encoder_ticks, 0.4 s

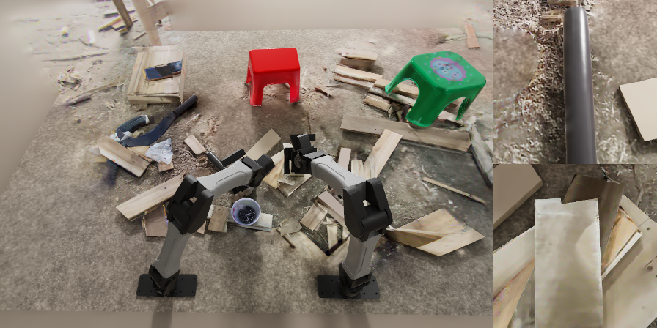R joints 21 109 77 -24 12 16, 426 -170 58, 59 0 -80, 1 -100 1, 74. L joints -43 125 97 -56 -43 -78, 372 75 35, 51 45 -73, 63 -78 -4, 47. Camera -154 13 986, 55 2 -83, 1 -100 -2
2282,3285,2923,1778,2185,2232,74,1560,3471,3152,1407,1563,1155,47

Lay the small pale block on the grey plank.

2260,3118,2875,1711,2167,2212,74,1637,3406,3168,1458,1611,1345,68
